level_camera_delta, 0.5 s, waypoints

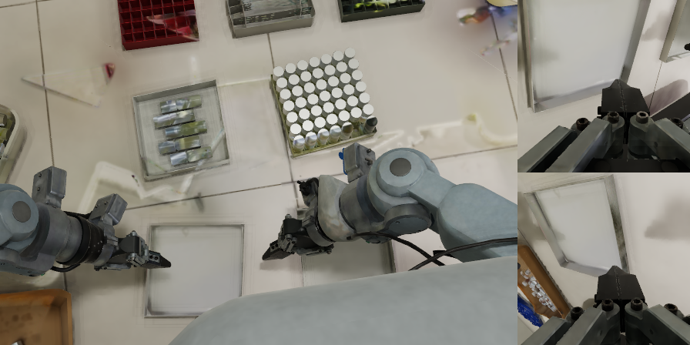R 12 1127 99, -60 76 -25, 80 57 -19, 0. L -143 1104 85, 62 78 -12, 79 -60 16, 0. Camera 1208, 0 98 20, 100 0 0

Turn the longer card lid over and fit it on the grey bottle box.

R486537487485500503500 L424560503471505499500
